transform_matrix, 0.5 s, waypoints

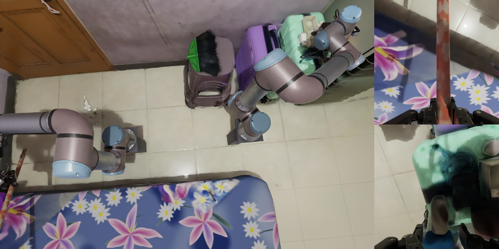R 354 -847 761, -9 -36 -93, 97 -25 0, 56. L -221 852 793, -49 -14 -86, 39 -92 -7, 21. Camera -199 17 1824, 20 -2 -98, -8 -100 0
right matrix: 0.227 0.969 -0.093 0.354 0.899 -0.245 -0.362 -0.847 -0.374 -0.001 -0.927 0.761; gripper: 0.056
left matrix: 0.782 0.386 -0.489 -0.221 0.367 -0.920 -0.139 0.852 -0.504 -0.070 -0.861 0.793; gripper: 0.021

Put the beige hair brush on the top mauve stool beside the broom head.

right matrix: 0.221 0.971 -0.091 0.348 0.902 -0.239 -0.359 -0.874 -0.370 -0.003 -0.929 0.685; gripper: 0.055
left matrix: 0.569 0.729 -0.379 -0.381 0.650 -0.682 -0.335 0.792 -0.503 -0.056 -0.862 0.783; gripper: 0.000
